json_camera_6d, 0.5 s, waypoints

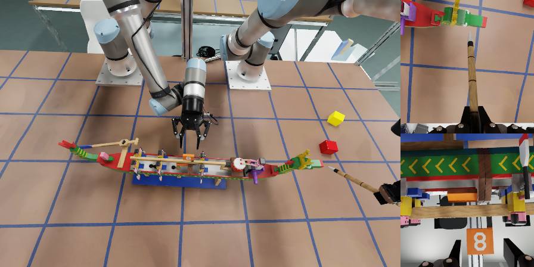R -36 45 560, -6 96 -26, 100 7 3, 49. L 365 125 330, 8 54 84, 99 -17 1, 10. Camera 706, 6 -50 -86
{"right": {"position": [-0.036, 0.045, 0.560], "rotation": [-0.049, 0.253, 0.966, 0.997, 0.071, 0.032], "gripper": 0.049}, "left": {"position": [0.365, 0.125, 0.330], "rotation": [-0.148, -0.825, 0.546, 0.985, -0.170, 0.010], "gripper": 0.010}}

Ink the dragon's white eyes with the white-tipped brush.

{"right": {"position": [-0.036, 0.045, 0.560], "rotation": [-0.049, 0.255, 0.966, 0.997, 0.071, 0.031], "gripper": 0.049}, "left": {"position": [0.522, 0.128, 0.451], "rotation": [-0.376, -0.871, 0.315, 0.926, -0.344, 0.155], "gripper": 0.000}}
